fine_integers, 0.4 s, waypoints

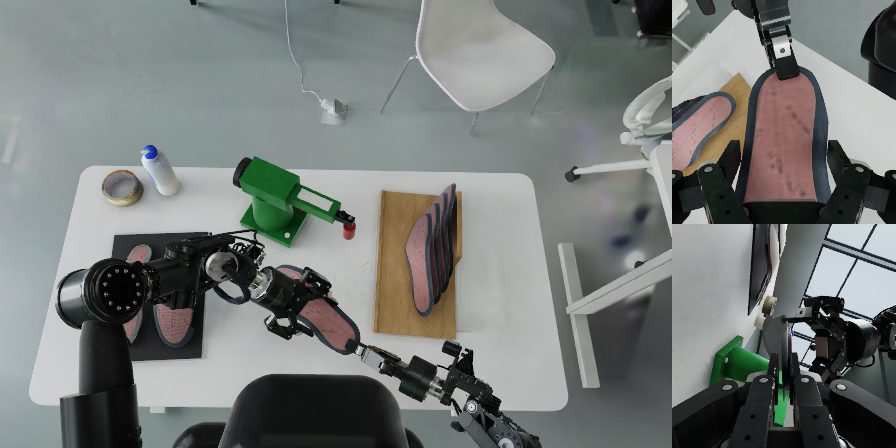R 245 -81 164, 45 88 -14, -23 26 94, 11. L 299 -19 166, -21 -70 -69, -71 59 -38, 77. Camera 67 -31 1179, 40 -1 -92, 2 -100 2
24544,-8126,16361,1457,20479,16448,1058,29917,-1946,16593,8929,-23470,8630,7683

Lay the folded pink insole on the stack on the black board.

24535,-8187,16270,1425,20443,16483,2598,29955,-1980,16547,8953,-23488,8600,5236
